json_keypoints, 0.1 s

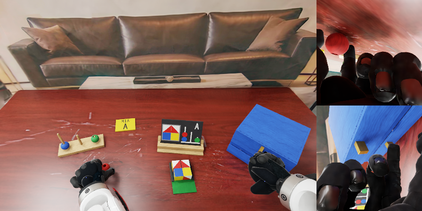R 409 -356 101, 19 -68 -71, -91 -39 13, 25, tips -53 -138 167, -25 -167 161, -30 -151 102, -14 -149 95, -3 -130 70. L 471 190 10, 64 -30 -71, 42 91 0, 40, tips -32 132 202, -15 171 193, -1 133 118, 2 131 100, 14 126 83. Camera 165 -9 616, 73 1 -68, 1 -100 0
{"right": {"points": [386.2, -275.4, 186.3, 429.5, -347.6, 97.8, 388.1, -365.2, 103.6], "thumb": [-52.9, -138.0, 167.0], "index": [-25.4, -167.0, 160.7], "middle": [-30.3, -150.8, 101.7], "ring": [-13.8, -149.2, 95.2], "little": [-2.6, -130.1, 69.5]}, "left": {"points": [394.5, 226.0, 95.1, 483.9, 217.2, 10.1, 458.7, 163.3, 10.1], "thumb": [-32.0, 131.7, 202.3], "index": [-14.5, 170.9, 193.0], "middle": [-0.8, 133.3, 118.1], "ring": [2.2, 131.3, 99.6], "little": [14.2, 126.0, 83.3]}}

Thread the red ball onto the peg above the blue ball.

{"right": {"points": [386.1, -275.3, 186.1, 430.7, -347.1, 97.6, 386.7, -365.9, 103.8], "thumb": [-52.6, -138.1, 167.1], "index": [-25.3, -166.8, 160.6], "ring": [-13.9, -149.2, 95.1]}, "left": {"points": [394.6, 226.0, 95.1, 478.0, 204.2, 10.1, 464.9, 176.1, 10.1], "thumb": [-25.0, 136.3, 200.7], "index": [-10.2, 163.7, 189.7], "middle": [-0.9, 133.3, 117.9], "little": [14.3, 125.9, 83.5]}}
